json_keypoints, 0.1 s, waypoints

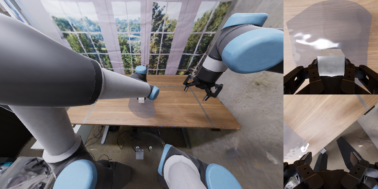R 332 -252 323, -1 0 -100, -66 -75 0, 85. L 513 38 80, 0 0 -100, -1 -100 0, 48. Camera 34 19 633, 69 2 -72, 2 -100 -1
{"right": {"points": [332.6, -252.2, 442.6, 366.7, -212.7, 322.5, 297.1, -291.3, 322.8]}, "left": {"points": [513.1, 37.9, 199.5, 512.6, 4.3, 79.5, 513.2, 72.0, 79.6]}}

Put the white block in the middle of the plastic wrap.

{"right": {"points": [332.6, -252.2, 442.6, 366.7, -212.7, 322.4, 297.0, -291.3, 322.7]}, "left": {"points": [511.8, 37.8, 183.3, 512.0, 24.3, 63.3, 512.3, 51.9, 63.3]}}
